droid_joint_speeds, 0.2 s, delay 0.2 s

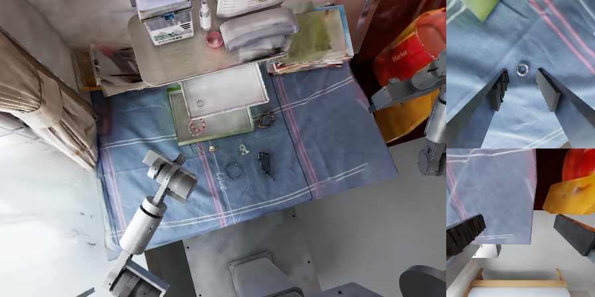R joints 121 -60 -71 -103 9 140 -9, 415 -528 201, 0 -1 -100, 3 -100 1, 96. L joints 63 100 -61 -73 0 99 0, 417 162 41, 9 -11 -99, -74 -68 0, 38. Camera 225 65 1198, 19 -6 -98, -27 -96 0

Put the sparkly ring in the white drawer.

[0.00, 0.00, 0.00, 0.00, 0.00, 0.00, 0.00, 0.00, -0.09, -0.07, 0.19, 0.21, -0.20, -0.04, -0.14, 0.60]
